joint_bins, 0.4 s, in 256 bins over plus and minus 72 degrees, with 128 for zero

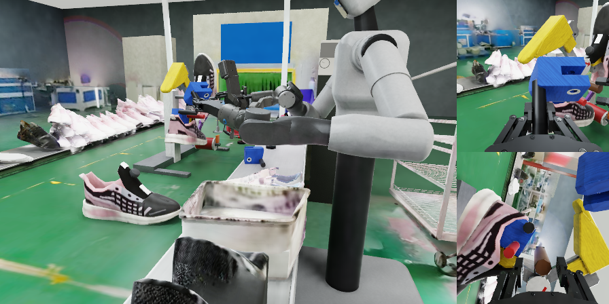R joints 32 5 -64 -104 -96 37 47, 498 118 223, 94 34 -11, 2 27 96, 40. L joints 15 49 -11 -102 -56 -7 -34, 486 292 251, 80 -58 16, -59 -81 0, 17. Camera 146 1144 328, 27 -93 -25, -96 -28 1

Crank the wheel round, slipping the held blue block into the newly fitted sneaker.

132 128 127 131 133 130 126 0 128 128 128 128 128 128 128 0
